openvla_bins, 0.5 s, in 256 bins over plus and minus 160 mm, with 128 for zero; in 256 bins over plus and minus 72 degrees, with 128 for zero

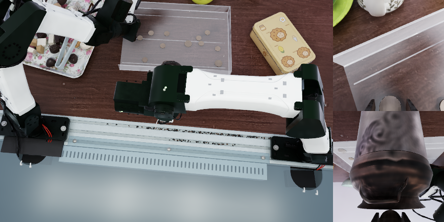R 12 -94 704, 7 -46 88, -99 -11 2, 23. L -109 -294 927, 32 -38 87, 88 46 -12, 34. Camera 817, 2 -30 -95

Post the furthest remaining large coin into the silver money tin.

128 128 128 128 128 128 50 129 126 126 129 129 128 95
